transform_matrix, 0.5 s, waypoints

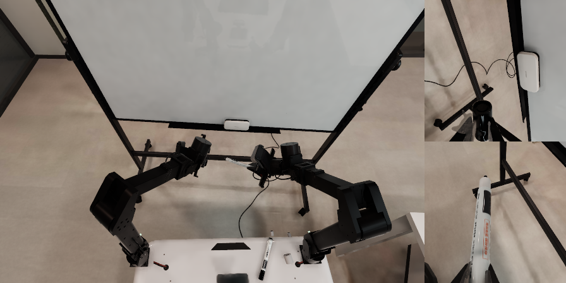R 314 -118 91, 34 76 -56, 90 -43 -3, 14. L 380 72 110, 69 -16 -70, 66 -27 71, 15. Camera -127 27 919, 57 1 -82, -1 -100 -2
right matrix: 0.260 0.903 0.341 0.314 0.494 -0.428 0.756 -0.118 0.829 -0.028 -0.558 0.091; gripper: 0.014
left matrix: 0.300 0.655 0.693 0.380 0.951 -0.265 -0.161 0.072 0.079 0.707 -0.703 0.110; gripper: 0.015

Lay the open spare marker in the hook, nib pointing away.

right matrix: 0.405 0.665 0.628 0.342 0.351 -0.747 0.564 -0.282 0.844 -0.008 -0.536 0.107; gripper: 0.000
left matrix: 0.698 0.633 0.334 0.213 0.705 -0.688 -0.170 0.102 0.122 0.354 -0.927 0.100; gripper: 0.000
